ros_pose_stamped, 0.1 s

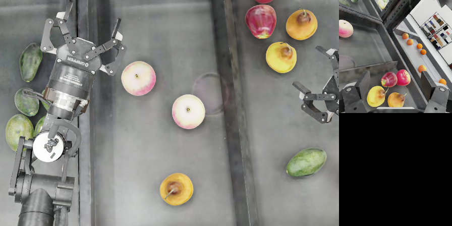R 509 -210 271, 72 62 -32, 64 -41 65, 82. L 566 201 395, 92 -31 24, 25 93 27, 87. Camera 110 63 1274, 28 0 -96, 1 -100 0
right_pose: {position: {x: 0.5086, y: -0.2097, z: 0.2708}, orientation: {x: 0.604, y: 0.541, z: 0.585, w: 0.014}}
right_gripper: {position: 0.0820}
left_pose: {position: {x: 0.5659, y: 0.2012, z: 0.3947}, orientation: {x: 0.184, y: 0.589, z: -0.019, w: 0.787}}
left_gripper: {position: 0.0874}

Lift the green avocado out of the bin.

right_pose: {position: {x: 0.4888, y: -0.2212, z: 0.2518}, orientation: {x: 0.601, y: 0.582, z: 0.548, w: 0.011}}
